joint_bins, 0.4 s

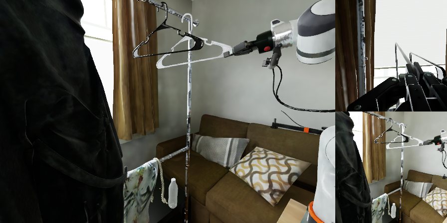R joints 17 -72 -23 -154 15 158 -38, 393 -49 953, 92 34 -20, -35 94 1, 7. Camera 12 559 819, 79 -58 -18, -59 -81 -1

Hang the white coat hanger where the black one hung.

143 137 127 138 130 145 127 0
